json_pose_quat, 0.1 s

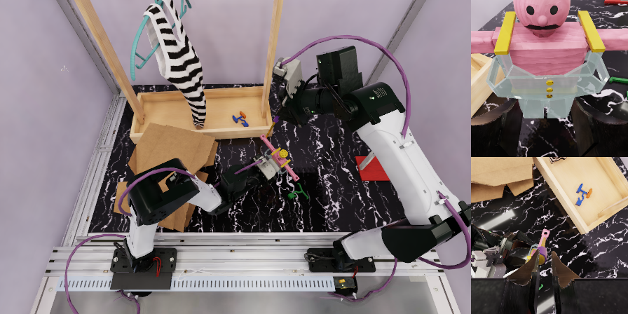R 311 -100 341, 45 68 -58, 87 -49 10, 14. L 300 -104 96, 62 -78 -9, -77 -57 -29, 54. Camera -118 7 853, 51 2 -86, 0 -100 -2
{"right": {"position": [0.311, -0.100, 0.341], "rotation": [0.190, -0.756, -0.468, -0.416], "gripper": 0.014}, "left": {"position": [0.300, -0.104, 0.096], "rotation": [0.200, 0.610, -0.417, 0.644], "gripper": 0.054}}

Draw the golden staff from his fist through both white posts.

{"right": {"position": [0.310, -0.101, 0.345], "rotation": [0.189, -0.752, -0.472, -0.420], "gripper": 0.011}, "left": {"position": [0.300, -0.103, 0.096], "gripper": 0.014}}
